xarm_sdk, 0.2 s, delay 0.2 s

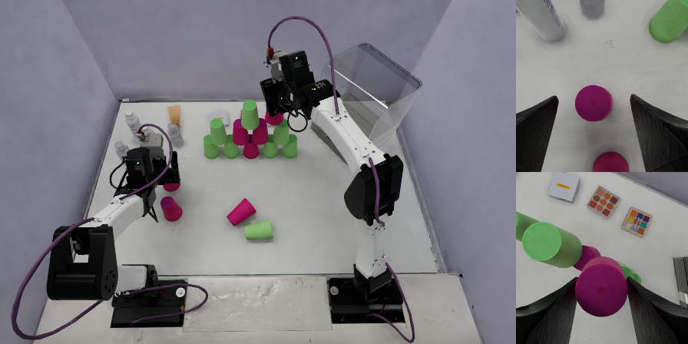R 492 -57 265, 69 35 -63, 46 -89 0, 49. L 368 298 108, 87 -2 -50, -2 -100 0, 78. Camera -168 1 946, 53 -1 -85, -1 -100 0
right.set_servo_cartesian([491.7, -57.3, 264.8, 179.9, -51.3, 27.2])
right.set_gripper_position(483)
left.set_servo_cartesian([367.6, 298.1, 108.0, 179.7, -59.9, -0.6])
left.set_gripper_position(768)

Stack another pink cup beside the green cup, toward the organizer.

right.set_servo_cartesian([502.8, -52.1, 248.3, 179.1, -50.3, 27.8])
right.set_gripper_position(64)
left.set_servo_cartesian([369.8, 298.5, 79.3, 179.8, -60.2, -0.7])
left.set_gripper_position(765)
